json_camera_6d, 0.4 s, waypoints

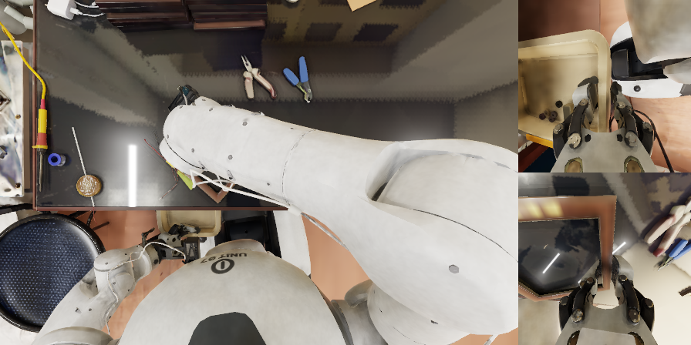R -59 -107 625, 11 -22 97, 65 -72 -24, 18. L -202 186 805, 57 -22 79, 4 97 24, 20. Camera 656, 4 1 -100
{"right": {"position": [-0.059, -0.107, 0.625], "rotation": [-0.753, -0.655, -0.064, 0.649, -0.722, -0.240], "gripper": 0.018}, "left": {"position": [-0.202, 0.186, 0.805], "rotation": [0.818, 0.110, -0.565, 0.038, 0.969, 0.244], "gripper": 0.020}}

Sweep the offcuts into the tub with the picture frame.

{"right": {"position": [-0.077, -0.107, 0.626], "rotation": [-0.804, -0.591, -0.067, 0.588, -0.773, -0.240], "gripper": 0.000}, "left": {"position": [-0.202, 0.187, 0.805], "rotation": [0.819, 0.111, -0.563, 0.036, 0.969, 0.244], "gripper": 0.000}}
